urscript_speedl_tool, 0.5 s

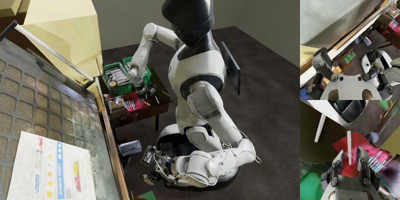R -51 1046 961, 27 94 -22, -63 -1 -78, 37. L -13 749 306, -74 60 30, 36 -2 93, 120. Camera 1080, 0 74 68, 100 0 0

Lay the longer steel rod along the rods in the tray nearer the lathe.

speedl(in_tool([-0.006, -0.002, 0.014, 0.00, 0.00, -0.01]), a=5) # right
rq_move(179) # right
speedl(in_tool([0.000, 0.000, 0.000, 0.00, 0.00, 0.00]), a=5) # left
rq_move(0) # left
